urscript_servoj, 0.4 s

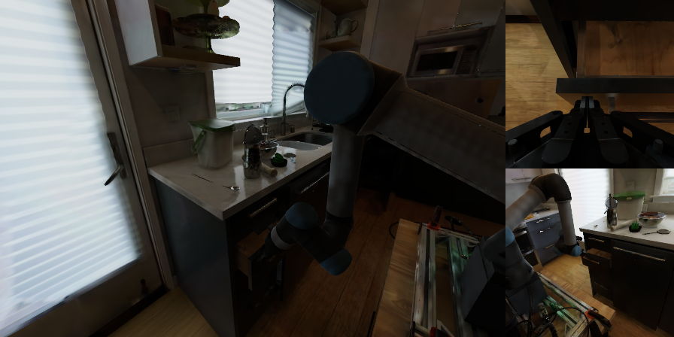R joints -174 -25 117 -212 -93 5, 563 181 -197, 50 1 -87, 1 -100 -1, 1. Camera 231 582 351, 63 -69 -36, -74 -67 -2
servoj([-3.0418, -0.4302, 2.0452, -3.7011, -1.6145, 0.0832])
rq_move(251)

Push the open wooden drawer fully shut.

servoj([-3.0444, -0.3860, 1.9738, -3.7513, -1.6224, 0.0774])
rq_move(255)
